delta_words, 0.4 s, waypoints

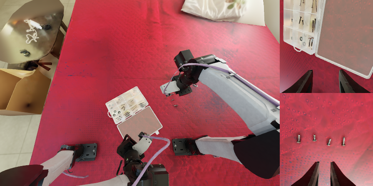R 202 507 196, 1 100 3, -31 -2 95, 14. L -51 505 -54, -19 83 53, 60 53 -61, 33. Camera 633, 0 94 34, 100 0 0

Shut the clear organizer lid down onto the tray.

R down 4 near 3 tipnear 1 close 1 L right 52 down 46 near 69 tipaway 5 cw 10 tipleft 3 close 1
